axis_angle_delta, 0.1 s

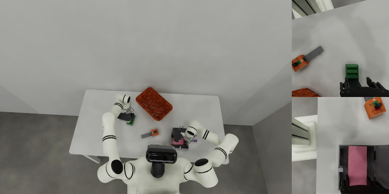R 256 -229 65, 1 0 -100, 100 -8 1, 49. L 436 203 119, 0 0 -100, 28 96 0, 53. Camera -90 48 1405, 48 1 -87, 0 -100 -1

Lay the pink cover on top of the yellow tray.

right position: 0.0 0.0 -0.2; rotation: 0.76 -0.60 0.25 0.1; gripper: 3.8
left position: 0.0 0.0 0.0; rotation: 0.75 -0.38 0.54 0.1; gripper: 5.4
